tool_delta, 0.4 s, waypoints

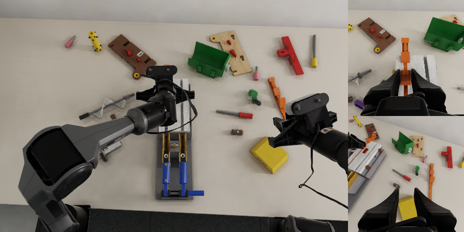R 265 622 245, -25 74 62, 93 1 37, 27. L -29 730 386, -1 76 64, 100 1 1, 20. Camera 840, -1 93 38, 100 1 0

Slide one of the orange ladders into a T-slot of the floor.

R500500500500500500501 L491498492501500500497
